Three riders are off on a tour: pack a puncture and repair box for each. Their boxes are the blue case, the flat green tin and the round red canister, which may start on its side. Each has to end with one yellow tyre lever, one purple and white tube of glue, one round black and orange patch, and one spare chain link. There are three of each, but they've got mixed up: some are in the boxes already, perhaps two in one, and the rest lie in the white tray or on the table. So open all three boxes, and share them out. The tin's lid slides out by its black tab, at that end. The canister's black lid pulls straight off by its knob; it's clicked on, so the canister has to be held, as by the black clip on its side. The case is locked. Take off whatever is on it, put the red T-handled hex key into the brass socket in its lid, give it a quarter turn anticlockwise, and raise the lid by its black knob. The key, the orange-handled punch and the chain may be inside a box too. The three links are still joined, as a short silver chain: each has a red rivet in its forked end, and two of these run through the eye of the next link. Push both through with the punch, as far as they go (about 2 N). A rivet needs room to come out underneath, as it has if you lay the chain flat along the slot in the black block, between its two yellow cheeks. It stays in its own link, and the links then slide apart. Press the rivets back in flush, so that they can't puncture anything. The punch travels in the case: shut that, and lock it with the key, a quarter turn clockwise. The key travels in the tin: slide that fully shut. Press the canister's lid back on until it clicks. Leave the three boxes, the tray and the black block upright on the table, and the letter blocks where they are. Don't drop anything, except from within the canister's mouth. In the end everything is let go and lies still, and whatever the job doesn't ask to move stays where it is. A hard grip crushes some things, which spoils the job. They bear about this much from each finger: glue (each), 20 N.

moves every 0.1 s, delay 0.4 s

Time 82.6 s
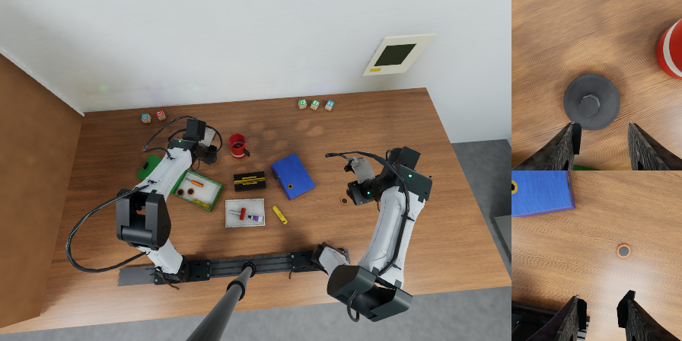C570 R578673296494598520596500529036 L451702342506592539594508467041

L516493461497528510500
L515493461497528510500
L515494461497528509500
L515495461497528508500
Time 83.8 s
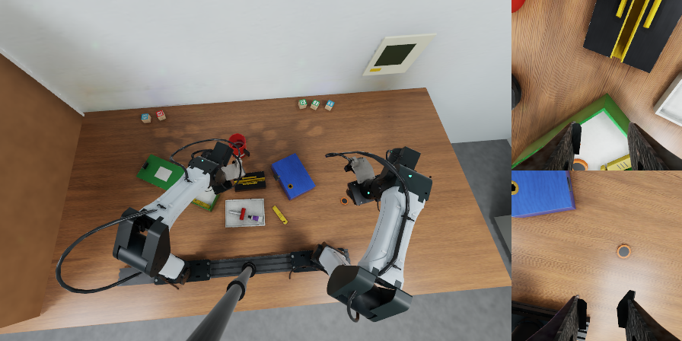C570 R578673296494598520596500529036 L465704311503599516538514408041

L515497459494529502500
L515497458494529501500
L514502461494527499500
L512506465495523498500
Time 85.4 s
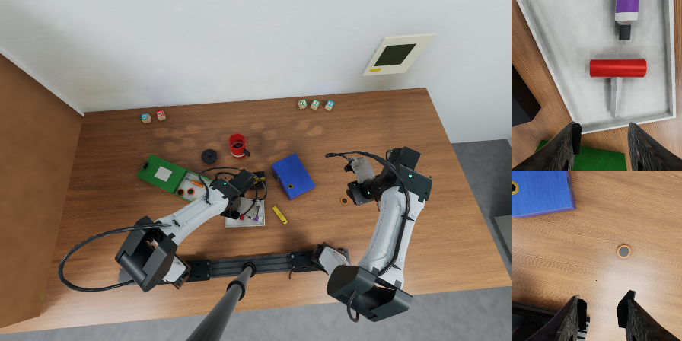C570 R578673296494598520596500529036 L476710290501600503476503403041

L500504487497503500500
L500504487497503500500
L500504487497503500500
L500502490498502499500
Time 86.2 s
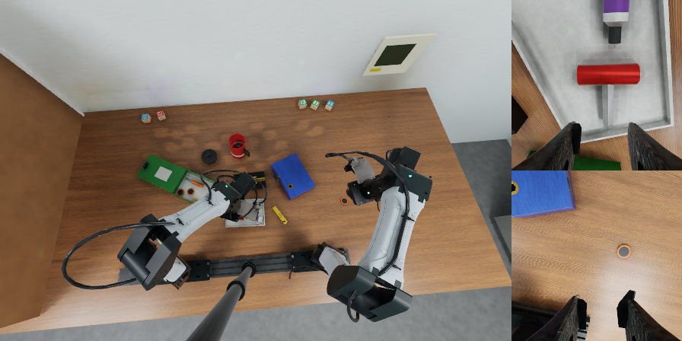C570 R578673296494598520596500529036 L476713287500600500474500403041

L501497501
L500497501
L500498501
hold
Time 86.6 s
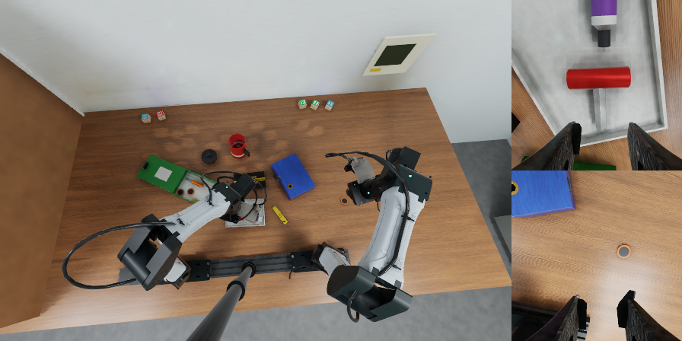C570 R578673296494598520596500529036 L476714286501600499474499403041

hold
hold
L499506498500498500500
L499511497500496500500
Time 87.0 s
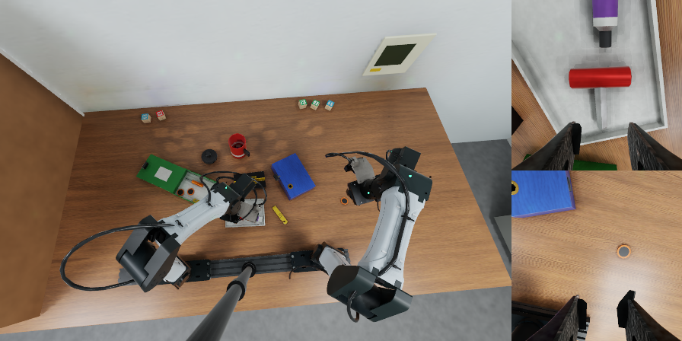C570 R578673296494598520596500529036 L476713286502600500474500403041

L498510496499496501500
L499510497499496501500
L499512498499497501500
L498514498498497501500
L497515497497497502500
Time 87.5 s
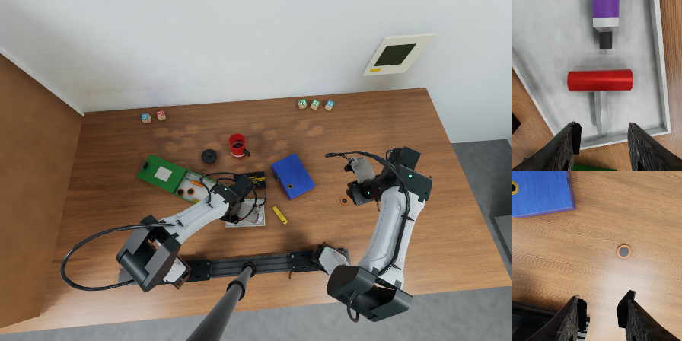C570 R578673296494598520596500529036 L476715286502600501475501403041

L497514497497497503500
L497515497497497503500
L498515499497498502500
L498515499497498503500
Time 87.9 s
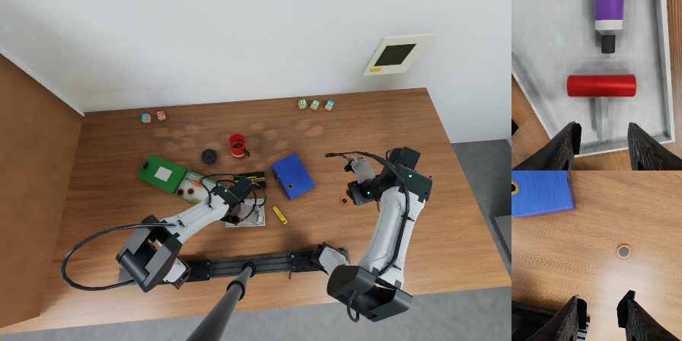C570 R578673296494598520596500529036 L476717286504600502475503403041

L497512498497498503500
L497510498497498503500
L498508498498498502500
L498508498498498502500
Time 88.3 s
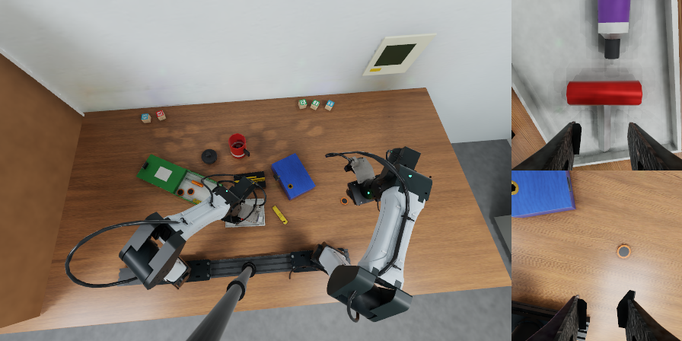C570 R578673296494598520596500529036 L477719287504600502476503403041

L497508498498498502494
L497508497498498502494
L497506498498498502488
L498504499499499502488
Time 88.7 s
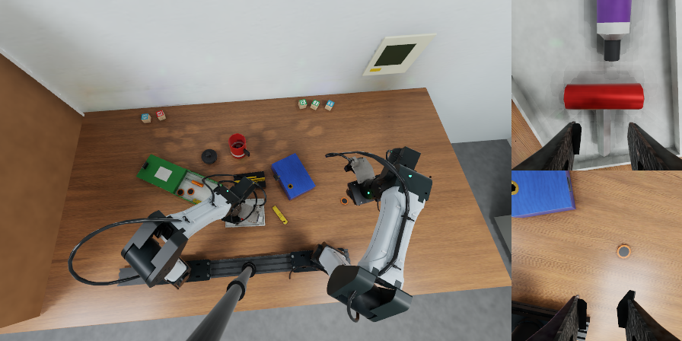C570 R578673296494598520596500529036 L477720287504600502476503403041

L499502500499499501488
L499500500500499500488
L500499501500500500488
L500499501500500500490
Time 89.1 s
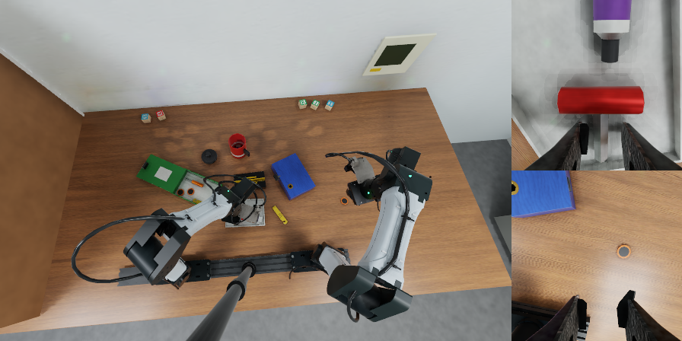C570 R578673296494598520596500529036 L476721286502600500477500403027

L500499501500500500492
L500499501500500500494
L500499501500500500495
L500499501500500500495
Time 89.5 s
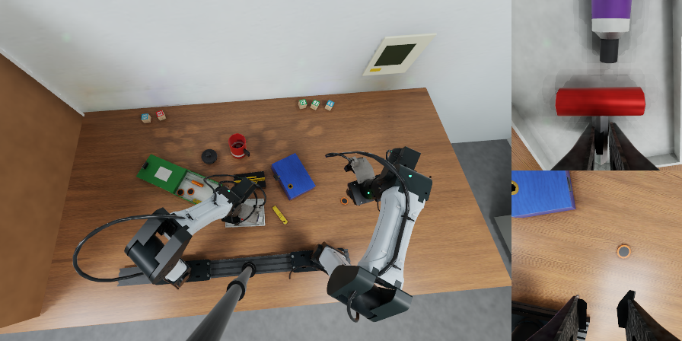C570 R578673296494598520596500529036 L476722286502600500478500403010

L501499501500500500504
hold
L501499502
L501499502
L501499501
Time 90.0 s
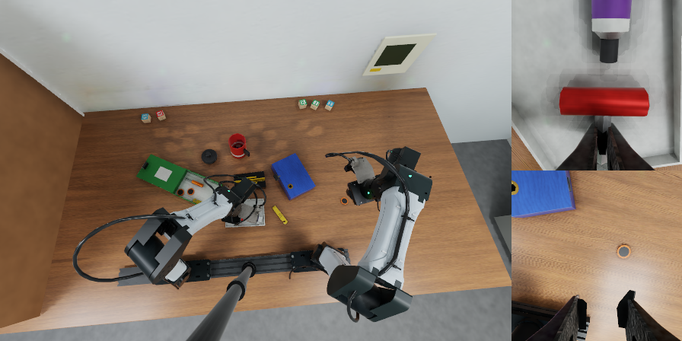C570 R578673296494598520596500529036 L476722286502600500478500403010

L502499501
L501499502
L501499502
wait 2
R490501501498504503500 L503487503
R481502503496507507500 L505474505
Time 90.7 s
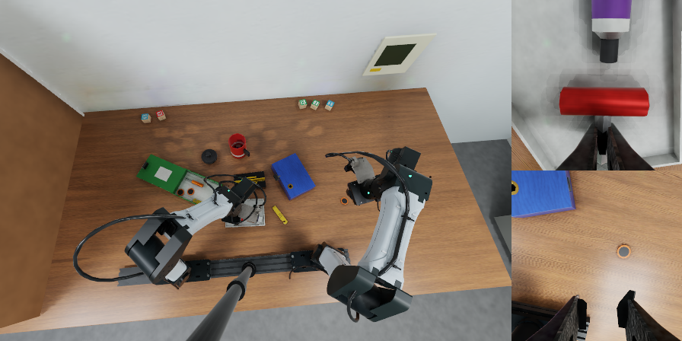C570 R578673296494598520596500529036 L476722286501600499478500403010

R469503504492513512505 L512468511507495495500
R460504507490516515505 L518467516513490490500
R457505509489520516506 L519468515515485487500
R456506509488522517500 L519471514516483486500
R456505508486523517505 L515475511514482486500
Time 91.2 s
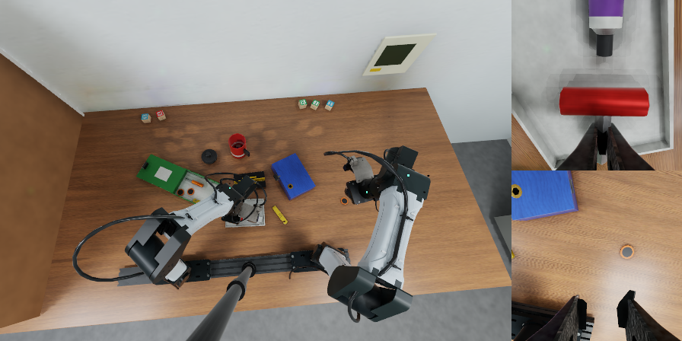C570 R574672296491598518597504525038 L477717286500600498478498402010

R456505508485523517500 L511479507512481487500
R456505508484523516505 L508482504510481488500
R455504507484522515500 L508482503510481487500
R454504507483522515505 L507482504510481486500
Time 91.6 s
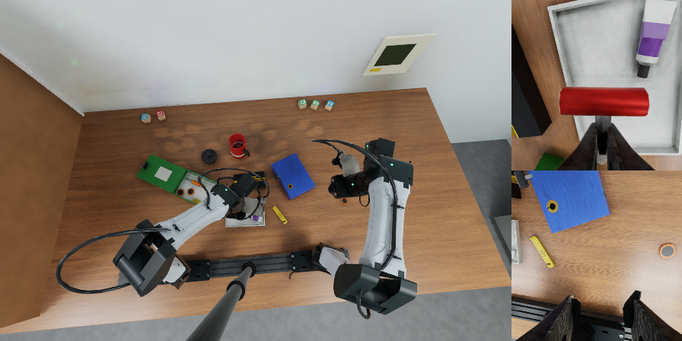C570 R561674298479597509598520507045 L484708292515598515493516402010

R454504508482522515500 L507482504510481485500
R454504507481521515505 L507482504509481485500
R454504507480521514500 L506483504508482484500
R454503506480520513505 L506482505508482483500
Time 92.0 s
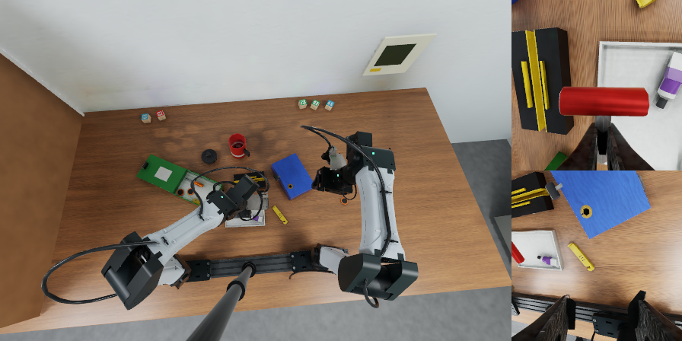C570 R548675301467594501593533486051 L490703295526592530513527405010

R453503507479520513500 L506482505507482483500
R453503508478519513505 L506482505507483482500
R456503507478518512500 L505484505506484483500
R467502504483514509500 L500489502504488488500
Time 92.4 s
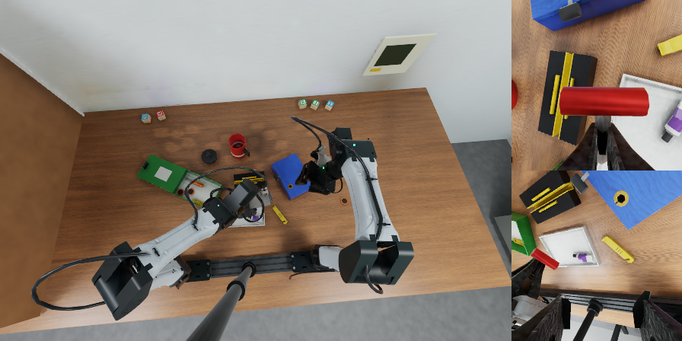C570 R535676302454589491584539463058 L495697298536582544533533412010

R471502503485512507500 L497493500502491491500
R473502503486510506500 L496494499502493493500
R474503503486508506500 L496494499503494494500
R477503502487507505500 L497495499503495495500
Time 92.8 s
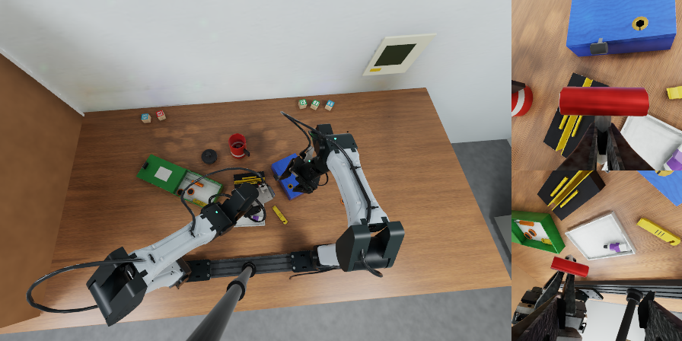C570 R523677304444581484572539443062 L499692300543572555550531419010

R482503502490505504500 L496496498503495496500
R484503501491504503505 L495497498502496498500
R485504501492504503505 L494498497502497498500
R484504501492503503500 L494497498502497499500
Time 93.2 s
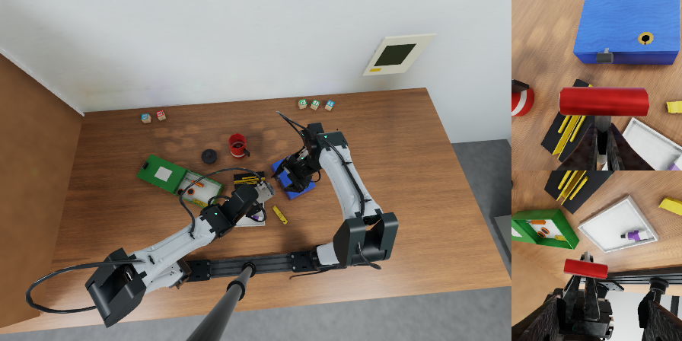C570 R518677305439577481566536434062 L500691301544569557555529422010

R484504500492503503500 L494497498502498499500
R485505500492502503500 L494497498502498499500
R489504500494502502500 L496498498
R492504500495501501500 L498499499
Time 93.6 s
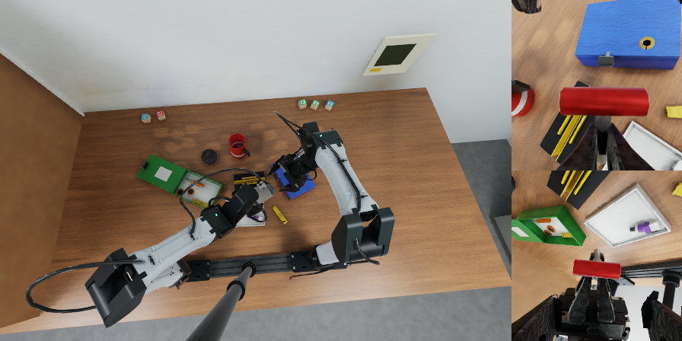C570 R514677306436574480561533428067 L500691301545568558557529423010

R493504499496500501500
R493504499496499501500
R494505499497499501500
R494505499497499500500
